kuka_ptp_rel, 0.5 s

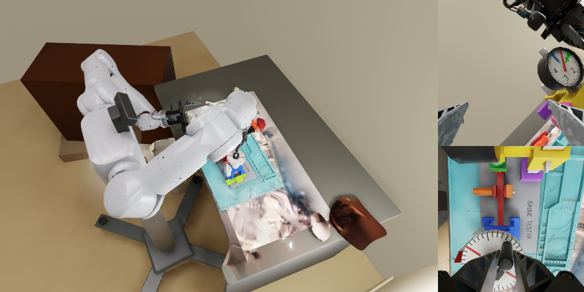R joints 37 -85 -54 -86 81 36 45, 425 -28 180, 1 0 -100, 100 0 1, 13. L joints 60 -10 4 -117 5 -22 66, 363 192 205, 87 -43 24, -19 -75 -64, 82. Camera 68 -577 1118, 26 51 -82, 89 -45 0

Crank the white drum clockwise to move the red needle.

R: PTP_REL {A1 -0.06, A2 1.71, A3 -2.00, A4 0.66, A5 -2.04, A6 -2.36, A7 1.40}
R: GRIP(7.3)
L: GRIP(82.2)
